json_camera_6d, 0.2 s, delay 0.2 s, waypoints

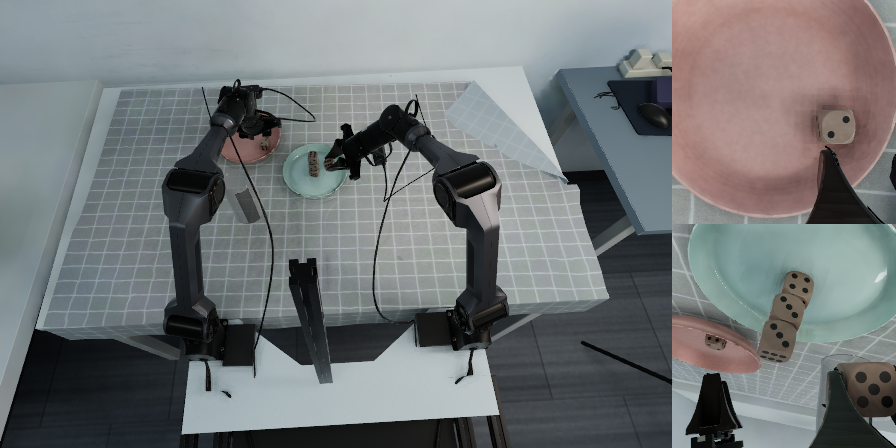R -11 -156 1008, -67 30 68, 15 95 -27, 25. L -213 -250 1088, 3 12 99, 100 -8 -2, 34. Camera 937, -2 -46 -89
{"right": {"position": [-0.011, -0.156, 1.008], "rotation": [0.731, 0.080, 0.678, 0.151, 0.950, -0.274], "gripper": 0.025}, "left": {"position": [-0.213, -0.250, 1.088], "rotation": [-0.079, -0.990, 0.120, 0.997, -0.082, -0.016], "gripper": 0.034}}

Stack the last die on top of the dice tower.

{"right": {"position": [-0.011, -0.183, 1.008], "rotation": [0.612, 0.292, 0.735, -0.003, 0.930, -0.367], "gripper": 0.000}, "left": {"position": [-0.214, -0.250, 1.088], "rotation": [-0.078, -0.989, 0.128, 0.997, -0.081, -0.015], "gripper": 0.034}}
